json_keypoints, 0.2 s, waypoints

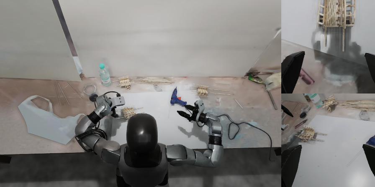R 260 -224 190, 55 76 -35, 60 -65 -47, 81. L 279 160 120, 10 -29 -95, -96 -28 -1, 81. Camera -116 26 1069, 47 -1 -88, 1 -100 2
{"right": {"points": [193.7, -314.8, 231.4, 230.3, -191.2, 213.1, 290.3, -257.1, 165.9]}, "left": {"points": [266.9, 194.7, 234.2, 230.1, 145.4, 119.4, 327.2, 174.0, 120.7]}}

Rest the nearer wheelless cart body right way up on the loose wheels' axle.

{"done": true}
